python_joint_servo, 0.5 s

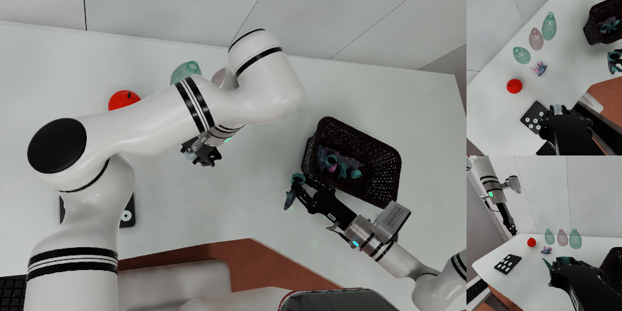R joints 34 64 -40 106 94 81 163, 271 -216 182, 74 53 -41, 49 -85 -21, 31. L joints -81 -101 -71 -72 -67 109 161, 329 52 239, 0 1 -100, -73 -68 0, 25. Camera 158 207 861, 24 -35 -91, -10 -94 34
right.servo_j([0.601, 1.110, -0.693, 1.849, 1.642, 1.420, 2.837])
right.gripper.move(0.031)
left.servo_j([-1.417, -1.757, -1.237, -1.254, -1.169, 1.910, 2.812])
left.gripper.move(0.025)

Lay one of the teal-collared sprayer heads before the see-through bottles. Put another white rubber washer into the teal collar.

right.servo_j([0.513, 1.736, -0.447, 1.188, 1.583, 1.543, 2.746])
right.gripper.move(0.000)
left.servo_j([-1.655, -1.847, -1.227, -0.976, -1.181, 1.838, 2.836])
left.gripper.move(0.021)
